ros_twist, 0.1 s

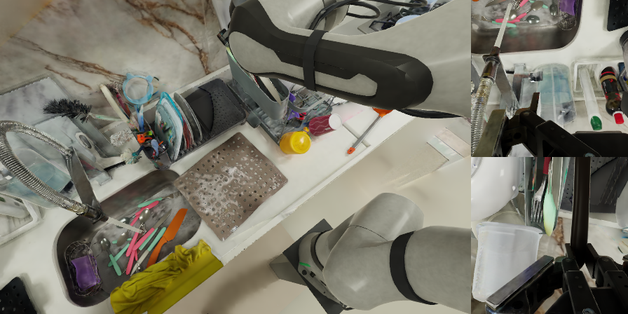R 560 -354 633, 51 -12 -85, -11 97 -20, 18. L 346 352 594, 48 2 -88, 2 100 3, 88. Camera 131 -47 1014, 36 -26 -90, -58 -81 0

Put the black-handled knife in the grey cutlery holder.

right_twist: {linear: {x: 0.057, y: -0.114, z: 0.018}, angular: {x: 0.11, y: -0.18, z: -0.27}}
right_gripper: {position: 0.000}
left_twist: {linear: {x: 0.000, y: 0.000, z: 0.000}, angular: {x: 0.00, y: 0.00, z: 0.00}}
left_gripper: {position: 0.088}
